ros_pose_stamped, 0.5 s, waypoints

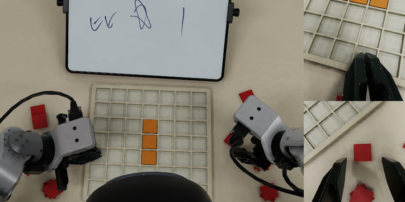R 270 -179 20, 37 43 -83, 74 -67 -2, 47. L 259 79 14, 13 -70 -70, -98 -18 0, 3. Camera -4 7 864, 39 -3 -92, -4 -100 2
right_pose: {position: {x: 0.2702, y: -0.1787, z: 0.0202}, orientation: {x: -0.874, y: -0.387, z: -0.265, w: 0.126}}
right_gripper: {position: 0.0466}
left_pose: {position: {x: 0.2591, y: 0.0785, z: 0.0143}, orientation: {x: 0.708, y: -0.591, z: 0.297, w: 0.246}}
left_gripper: {position: 0.0025}

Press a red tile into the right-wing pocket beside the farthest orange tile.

right_pose: {position: {x: 0.2723, y: -0.1712, z: 0.0198}, orientation: {x: -0.872, y: -0.388, z: -0.270, w: 0.125}}
right_gripper: {position: 0.0459}
left_pose: {position: {x: 0.2564, y: 0.0795, z: 0.0106}, orientation: {x: 0.713, y: -0.589, z: 0.291, w: 0.248}}
left_gripper: {position: 0.0023}
